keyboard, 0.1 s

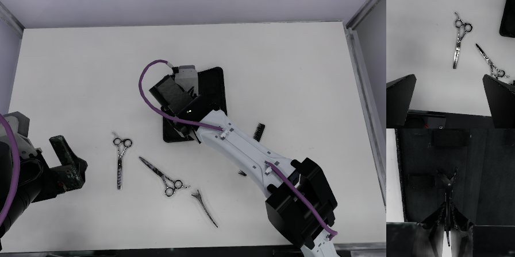R -24 717 254, -5 86 51, 100 2 7, 5. L -270 526 78, -2 76 65, 97 -14 20, 87. Camera 761, 0 96 29, 100 0 0

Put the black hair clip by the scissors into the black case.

R> d2 f2 w2 x5
